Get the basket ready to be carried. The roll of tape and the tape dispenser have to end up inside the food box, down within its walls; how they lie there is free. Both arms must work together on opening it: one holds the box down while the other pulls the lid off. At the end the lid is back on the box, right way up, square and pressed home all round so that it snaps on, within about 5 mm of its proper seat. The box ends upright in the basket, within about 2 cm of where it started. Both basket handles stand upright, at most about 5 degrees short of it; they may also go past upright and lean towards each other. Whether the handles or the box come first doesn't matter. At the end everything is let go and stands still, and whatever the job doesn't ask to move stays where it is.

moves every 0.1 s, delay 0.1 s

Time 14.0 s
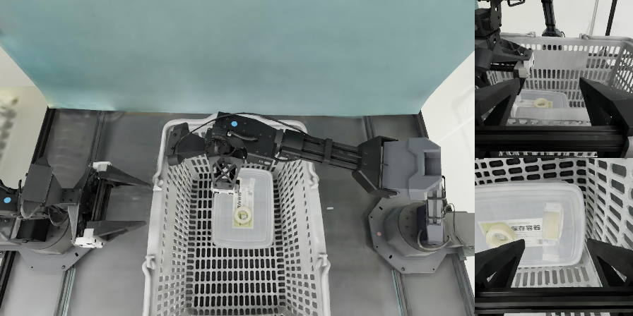C566 R498669311505600498509501600064 L459635284600500500500497400064

R500481500501500504500
R500480500501500504500
R500480501502500504500
R500481500502500504500
R499481500501500505500
R499480499501500505500
R499480500501500505500
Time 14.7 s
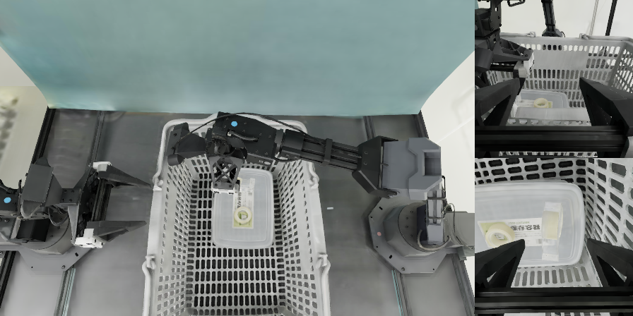C566 R498669311505600498509501600064 L459635284600500500500497400064

R500481500501500504500
R500480500501500505500
R506490497502502507500
R510498494502503508500
R511494494502503509500
R507491495502502507500
R503492496502501506500
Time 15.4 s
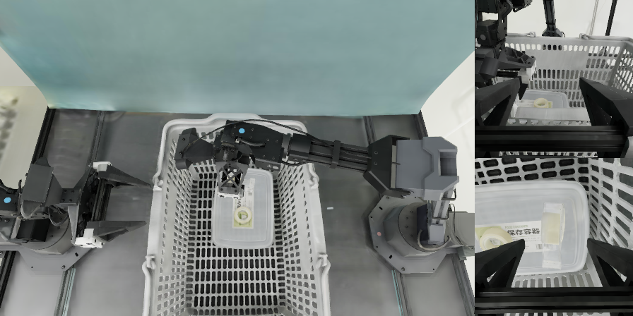C566 R501675310502600499512501599064 L459635284600501500500497400064

R500491497501500505500
R500489498501500505500
R500488497501500505500
R500486497501500504500
R500485497501500504500
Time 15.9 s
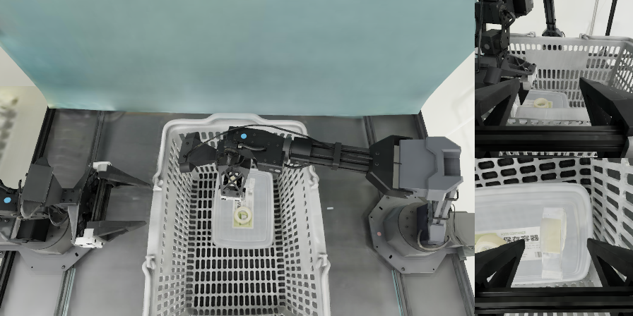C566 R501680310501600499512501599064 L459635284600501500500497400064

R500487497501500504500
R499489497501500505500
R499488497501500504500
R499485497501500504500
R500484497501500504500
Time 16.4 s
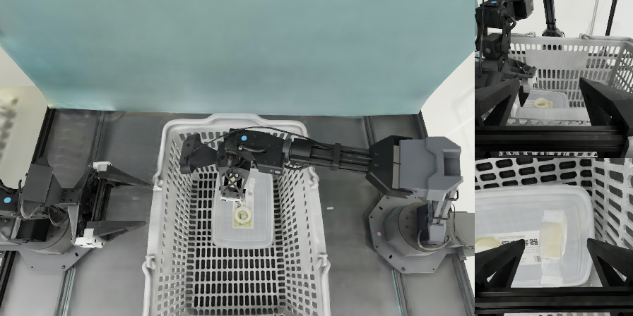C566 R501681310500600499512501599064 L459635284600501500500497400064

R500484497501500504500
R500482497501500504500
R499481497501500504500
R499482497501500504500
R499481497501500504500
R499481497501500504500
R499481497501500504500
R499481497501500504500
R499481497501500504500
R499481497501500504500
R499481497501500504500
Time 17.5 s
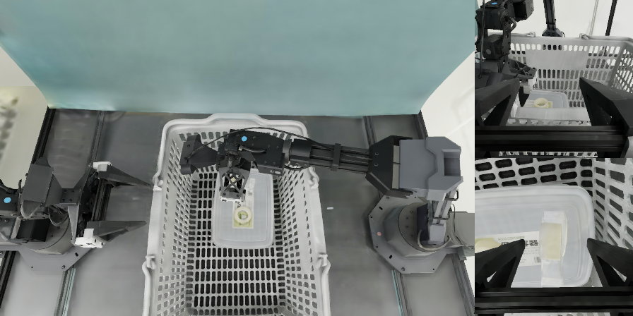C566 R501682310500600499512501599064 L459635284600501500500497400064

R500483498501500503500
R500488499
R499493499
R499495499
R498495499
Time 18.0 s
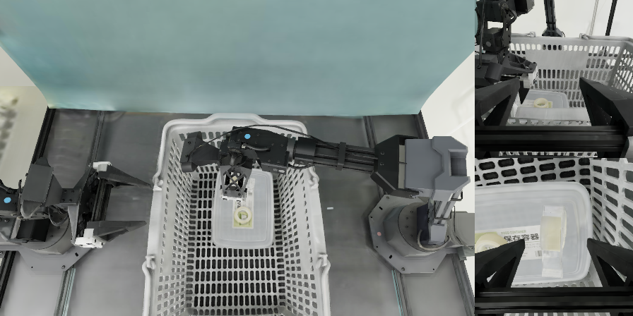C566 R502679310499600500512500599064 L459635284600501500500497400064

R498495499
R498495499
R498495499
R498495499
R498495499
R498496499
R499496499
R499497499
R499499500
hold
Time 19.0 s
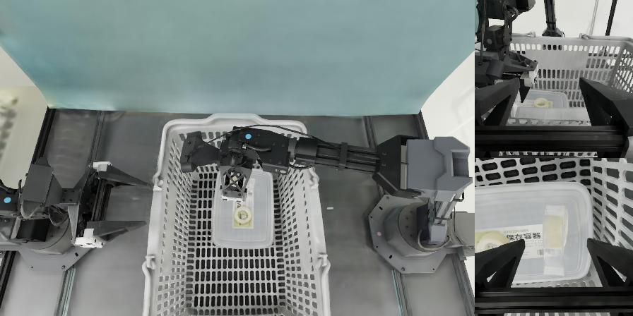C566 R501678310498600500512500599064 L459635284600501500500497400064

hold
R500504500
R500508500
R500510500
R501513500
R503515500
R504517499
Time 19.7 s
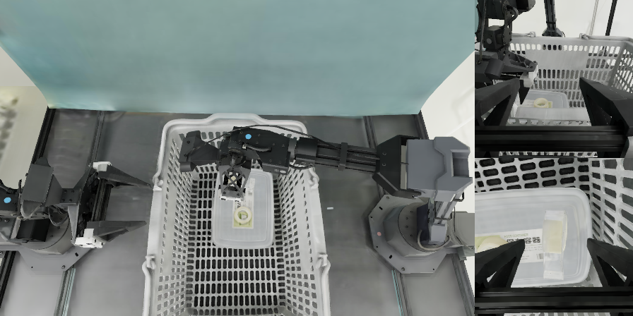C566 R500678310495600501512500599064 L459635284600501500500497400064

R504516499
R504513499
R504512499
R504512499
R504512499
R504512499
R504512499
R504512499
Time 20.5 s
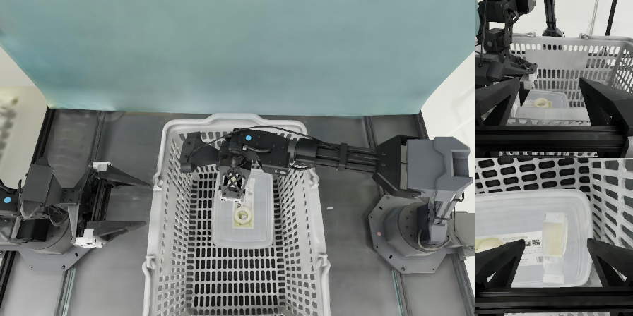C566 R500679310495600501512500599064 L459635284600501500500497400064

R503510499
R502507500
R501504500
hold
hold
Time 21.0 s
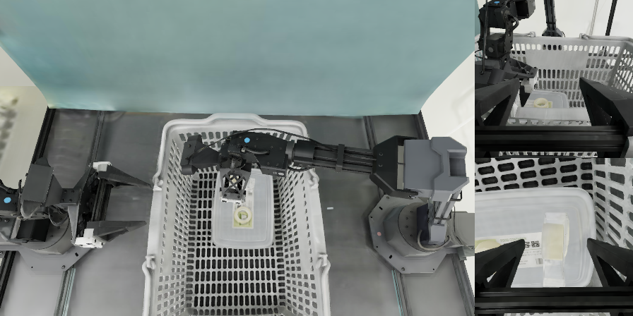C566 R501682310497600500512500599064 L459635284600501500500497400064

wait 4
R500500500500500500494
R501500500500500500494
R500500500500500500488
R500499500500500500488
R500499500500500500488
R500499500500500500488
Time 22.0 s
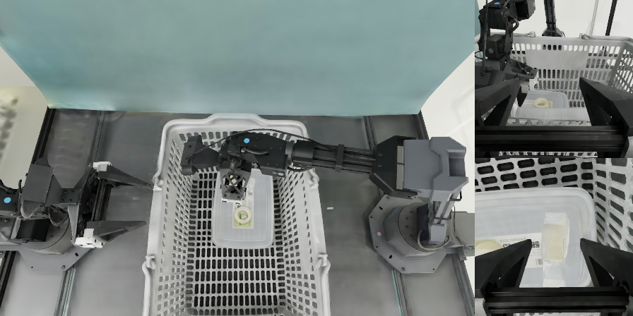C566 R501682310497600500512500599047 L459635284600501500500497400064

R500499500500500500488
R500499500500500500488
R500499500500500500488
R500499500500500500488
R500499500500500500488
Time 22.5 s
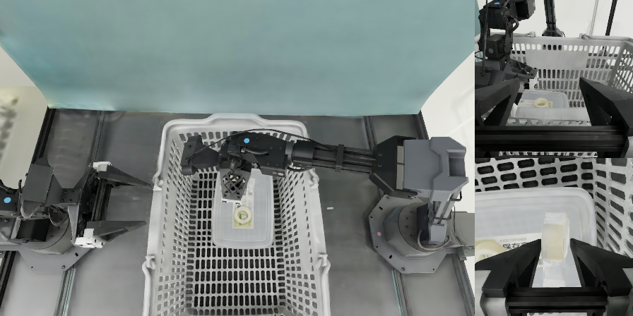C566 R501682310497600500512500599026 L459635284600501500500497400064

R500499500500500500488
R500499500500500501494
R500499500500500501494
R500499500500500500494
R500499501500500500504
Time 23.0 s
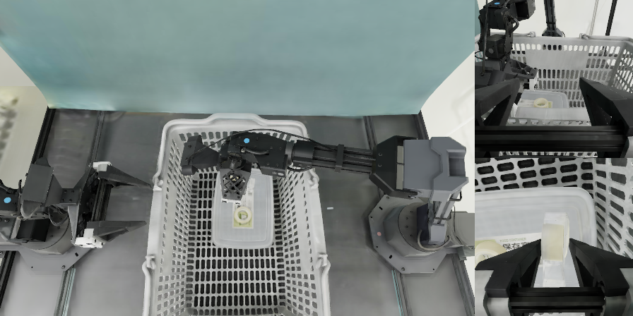C566 R501682310497600500512500599024 L459635284600501500500497400064

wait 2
R501480496
R502461491
R501459482500507502500
R500464476501514504500
R500476472500518504500
R501483471500520503500
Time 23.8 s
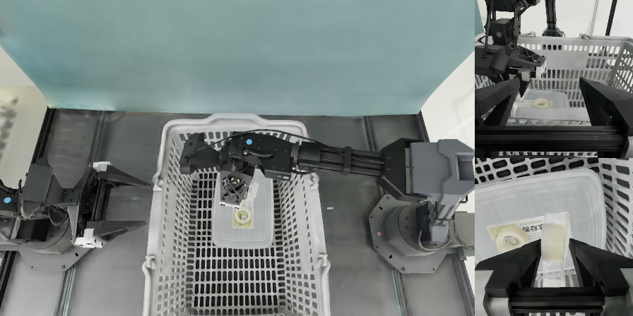C566 R502674304500600500525500597024 L459635284600501500500497400064

R503489470500520502500
R505493469500520502500
R505494469500520502500
R505494470500520502500
R505495470500520502500
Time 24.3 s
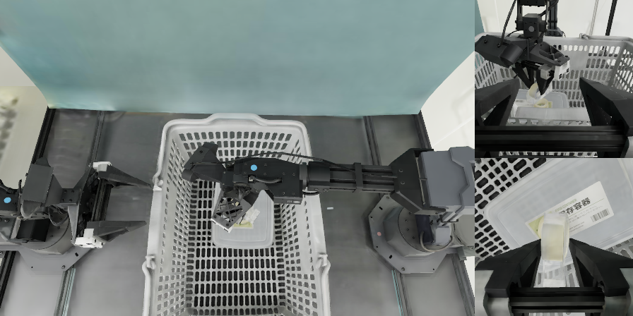C566 R503672290499600500556501583024 L459635284600501500500497400064

R505495471500520502500
R505495471500520502500
R505495471500520502500
R505495471499520502500
R505495470499520502500
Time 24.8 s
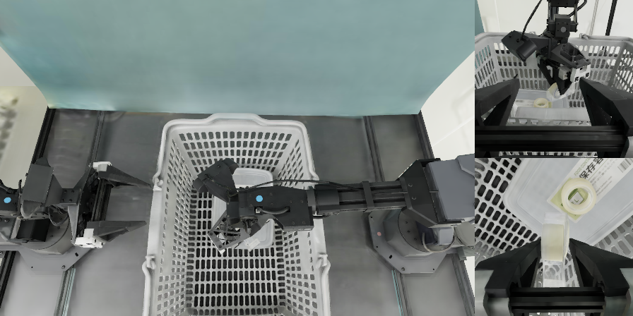C566 R505672277498600500581501558024 L459635284600501500500497400064

R505495470500520501500
R505495470500520501500
R506497471500520501500
R505497471500520502500
R505501473500520501500
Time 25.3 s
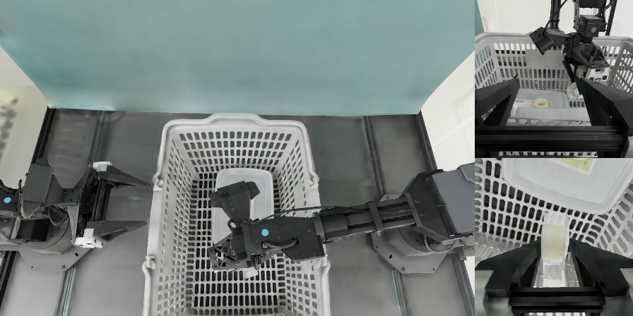C566 R507672264498600500596501527024 L459635284600501500500497400064

R505503474500519501500
R504513479500515501500
R503523483500511501500
R501534490500506500500
R500541496
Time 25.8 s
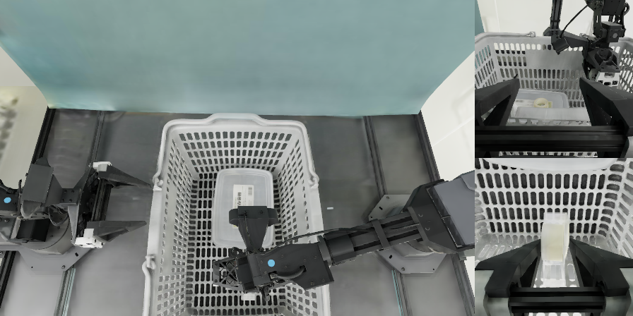C566 R509677254496600500600504501024 L459635284600501500500497400064

R500543500
R501530501
R501526501
R501526501
R501526502
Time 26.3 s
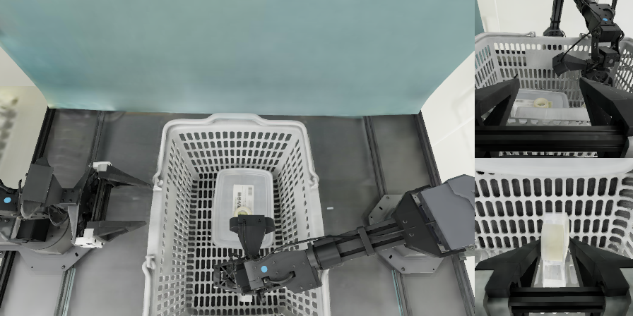C566 R508690253496600500600504500024 L459635284600501500500497400064

R501523502
R502519502
R502516502
R502512502
R502511502
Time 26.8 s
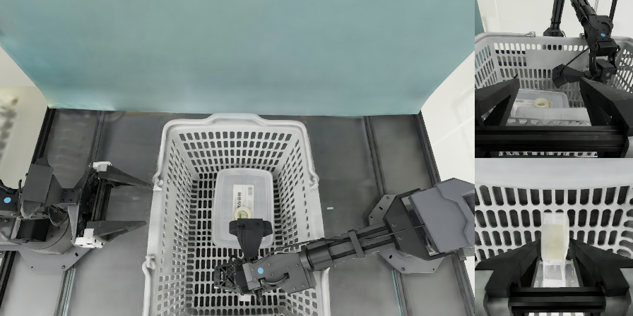C566 R508698253496600500600504500024 L459635284600501500500497400064

R502511503
R502511503
R502510503
R502510502
R502507502
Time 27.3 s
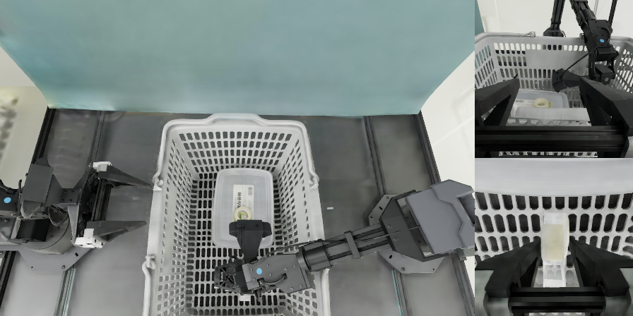C566 R508701253496600500600504500024 L459635284600501500500497400064

R502505502
R502504503
R502504503
R502503503
R502503502
R502502502
R502502502
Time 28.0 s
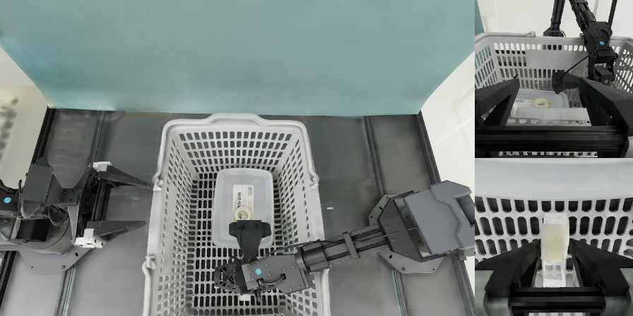C566 R508702253497600500600503500024 L459635284600501500500497400064

R501502501
hold
R501501501
R501501501
R501501501
R501501501
R501501501501500500521
R501501501501500500521
R501501501500500500514
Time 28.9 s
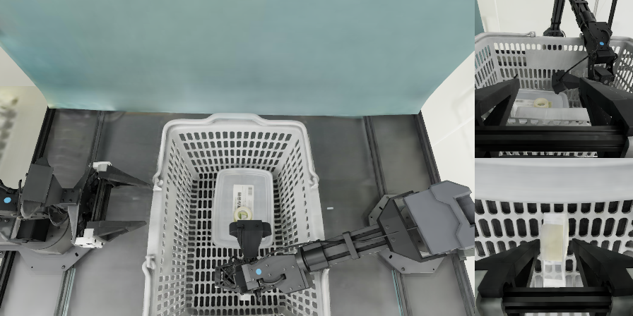C566 R508703253497600501600503500037 L459636284600501500500497400064

hold
hold
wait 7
R500476500
R501452500
R499434499
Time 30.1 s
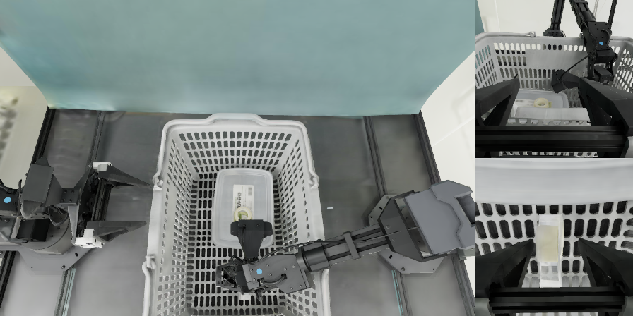C566 R510701254499600501600501500045 L459636284600501500500497400064

R497427500
R496437507
R496447515
R495463528500500502506
R493474539500501502506
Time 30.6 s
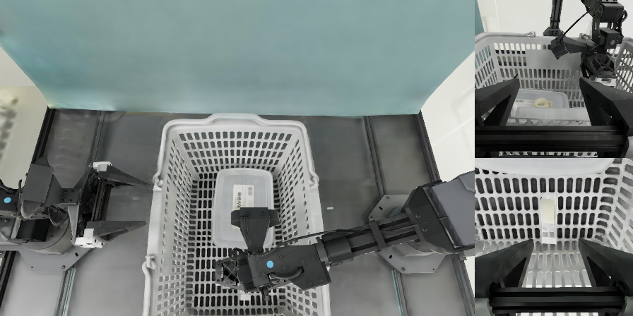C566 R510678256499600501600501502046 L459636284600501500500497400064

R493483530
R492487531499501503506
R493489533499500503505
R493489531
R493489534500502503505
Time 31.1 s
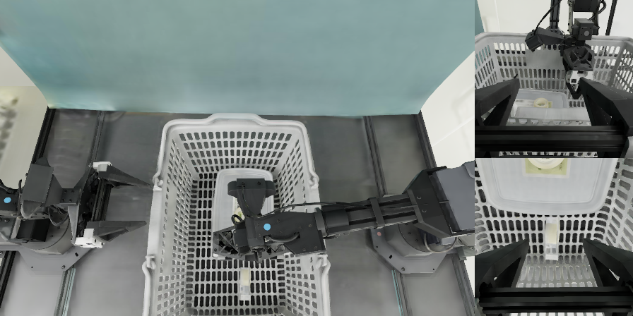C566 R509674270499600501600501502055 L459636284600501500500497400064

R494491532500501502505
R494490530
R494490522
R494491518
R494492515
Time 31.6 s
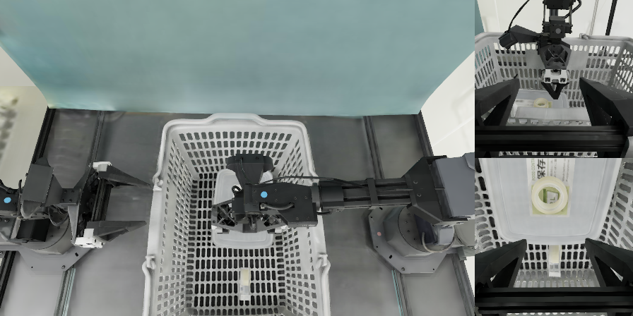C566 R508673281499600500600501501059 L459636284600501500500497400064

R494492516
R494493515
R494494514
R495495509
R495496509500500502505
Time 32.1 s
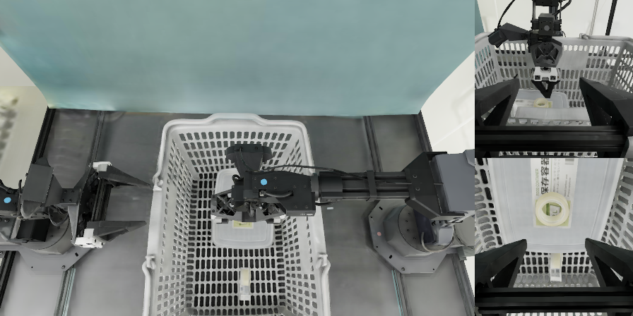C566 R507672286499600500600501501059 L459636284600501500500497400064

R495496510500500501505
R494496511
R495497510
R496497507
R496497505
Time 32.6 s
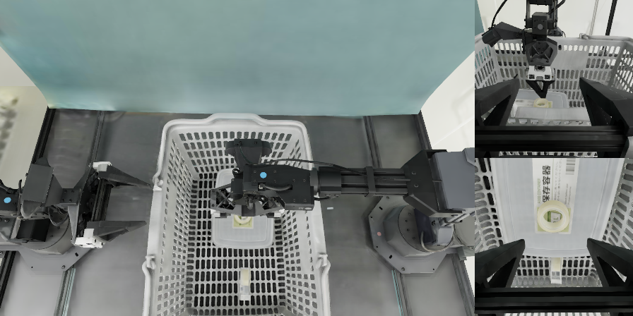C566 R507672289498600500600502501064 L459636284600501500500497400064

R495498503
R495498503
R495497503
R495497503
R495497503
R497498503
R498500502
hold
